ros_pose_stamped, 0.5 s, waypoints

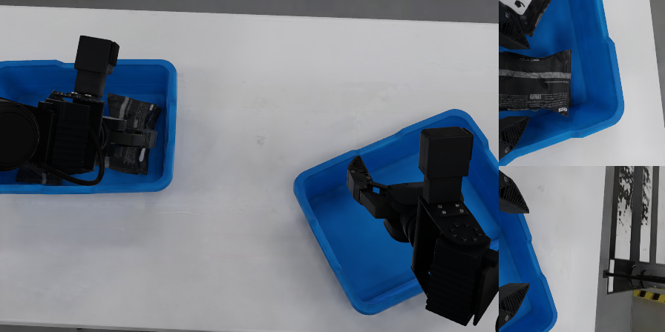R 457 -193 184, 77 10 -63, 13 -99 -1, 83. L 539 211 64, 46 -7 -89, -15 -99 0, 81. Camera 134 -16 908, 39 2 -92, 5 -100 0
right_pose: {position: {x: 0.4567, y: -0.1929, z: 0.1836}, orientation: {x: -0.902, y: -0.055, z: -0.427, w: 0.030}}
right_gripper: {position: 0.0831}
left_pose: {position: {x: 0.5393, y: 0.2111, z: 0.0638}, orientation: {x: 0.968, y: -0.071, z: 0.238, w: 0.017}}
left_gripper: {position: 0.0813}

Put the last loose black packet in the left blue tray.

right_pose: {position: {x: 0.4568, y: -0.1929, z: 0.1836}, orientation: {x: -0.902, y: -0.055, z: -0.427, w: 0.030}}
right_gripper: {position: 0.0832}
left_pose: {position: {x: 0.5008, y: 0.2607, z: 0.1492}, orientation: {x: 0.952, y: -0.072, z: 0.297, w: 0.022}}
left_gripper: {position: 0.0815}
